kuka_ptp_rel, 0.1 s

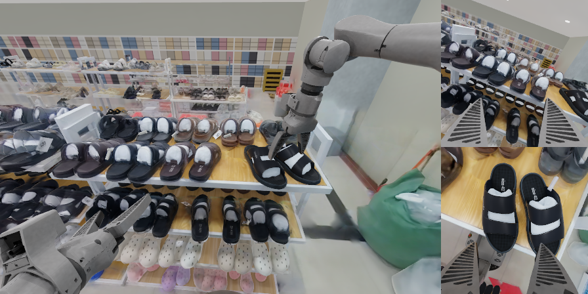R joints 35 -43 -102 -71 161 -79 -61, 436 -216 136, 12 4 -99, 30 -96 -1, 119. L joints 168 17 -15 -168 -38 -5 13, 183 261 153, 94 1 -33, 13 -93 34, 119. Base. Camera -100 26 515, 84 0 -55, 0 -100 0

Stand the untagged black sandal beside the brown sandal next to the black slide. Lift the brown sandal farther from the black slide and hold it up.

SET_base({forward 4.4, left 2.6, turn_left 0.01})
